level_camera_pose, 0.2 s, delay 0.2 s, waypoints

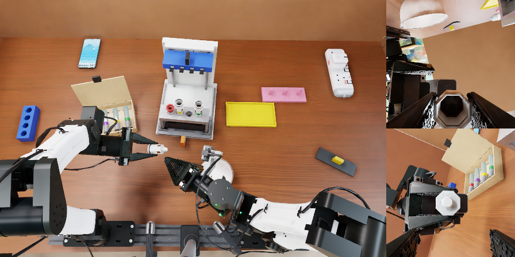R -54 718 224, -75 14 65, 35 91 20, 56. L -116 726 265, 97 26 1, 5 -24 97, 25. Camera 886, 0 91 41, 100 0 0
R486679306425514565535591520056 L471681316597526501505476597025

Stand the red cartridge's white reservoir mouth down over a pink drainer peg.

R485677308426513566535591521056 L471681316597526501505476597000
